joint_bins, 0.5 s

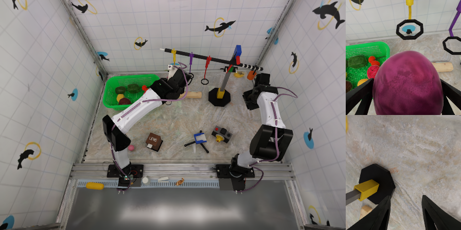R joints -14 87 74 -53 0 60, 347 -392 167, 41 -11 -91, -89 -29 -36, 37. L joints -49 105 111 -54 -40 -28, 386 33 303, 82 6 -57, -2 -99 -12, 72. Camera -177 1 945, 50 4 -87, 1 -100 -4

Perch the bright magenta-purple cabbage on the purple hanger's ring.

128 128 128 128 128 128 96 107 139 114 202 116 152 179
